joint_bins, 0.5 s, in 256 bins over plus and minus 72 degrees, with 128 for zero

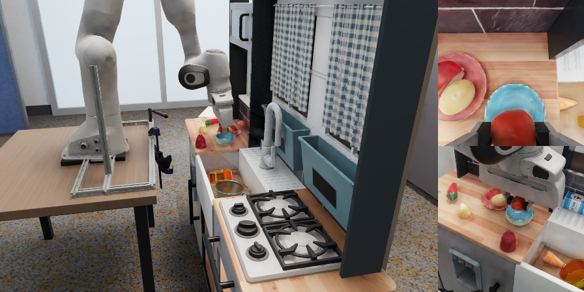R joints 14 18 -7 -154 23 176 30, 417 17 58, 9 0 -100, -1 -100 0, 36. Camera 166 -1171 494, 18 90 -39, 98 -20 -1

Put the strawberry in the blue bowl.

124 131 132 129 128 130 128 109
